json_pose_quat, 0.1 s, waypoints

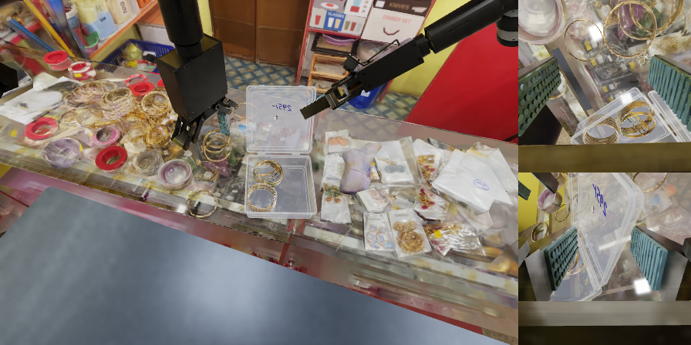R 531 39 125, -23 71 -66, 90 -11 -43, 47. L 395 217 92, 0 0 -100, 94 -33 0, 74. Base. Head 19 57. Camera 108 19 497, 52 17 -84, 32 -95 1
{"right": {"position": [0.531, 0.039, 0.125], "rotation": [0.390, -0.732, -0.542, -0.131], "gripper": 0.047}, "left": {"position": [0.395, 0.217, 0.092], "rotation": [0.000, -0.817, -0.577, 0.000], "gripper": 0.074}, "base": [0.000, 0.000, 0.000], "head": [0.327, 0.998]}

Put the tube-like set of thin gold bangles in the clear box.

{"right": {"rotation": [0.390, -0.732, -0.542, -0.134], "gripper": 0.050}, "left": {"position": [0.391, 0.236, 0.080], "rotation": [0.001, -0.746, -0.666, 0.000]}, "base": [0.000, 0.000, 0.001], "head": [0.323, 0.995]}
